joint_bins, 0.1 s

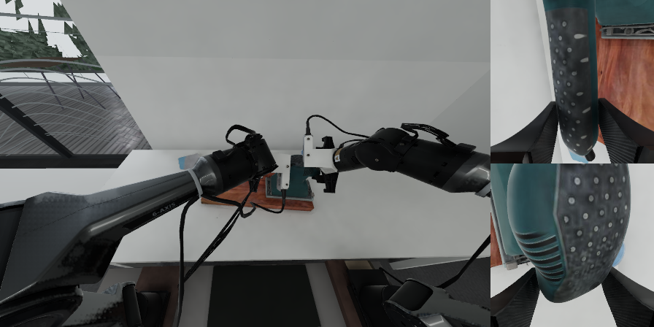R joints 25 81 -60 -15 46 -55, 332 -197 181, 52 1 -85, 85 -8 52, 61. L joints -52 98 -82 34 52 26, 343 14 192, 64 -8 -76, -76 5 -65, 37. Camera 32 55 526, 68 -3 -73, -2 -100 2

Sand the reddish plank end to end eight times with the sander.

138 133 123 120 131 143 67 132 122 137 125 120 133 0
